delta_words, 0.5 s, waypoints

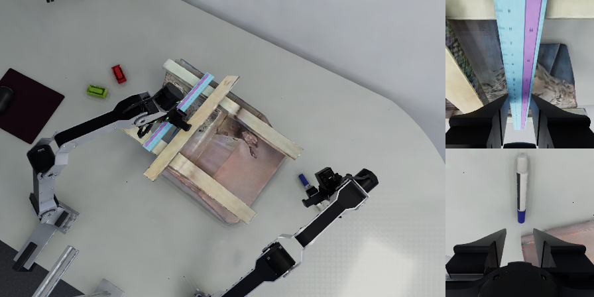R 285 1206 264, -22 88 41, -87 1 -49, 43. L -142 1107 472, 31 87 40, -79 0 61, 28. Camera 1290, -1 95 30, 100 1 0

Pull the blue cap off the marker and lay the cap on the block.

R left 12 down 41 away 23 tipaway 1 close 1 L left 2 up 11 near 2 tipaway 0 open 15
